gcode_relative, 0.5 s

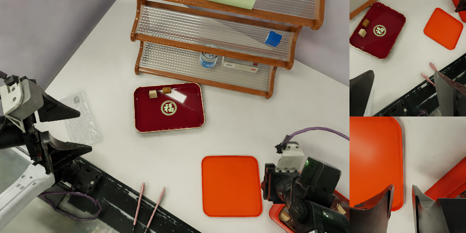R 278 -249 71, 34 21 -92, 51 -86 -1, 25. L 135 213 319, 71 -56 -44, -50 -83 24, 86. Camera 150 -2 761, 23 14 -96, 51 -86 0

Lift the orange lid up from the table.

T1 G91 G1 X-0.2 Y1.0 Z-13.2 A0.0 B0.0 C0.0 S24.0
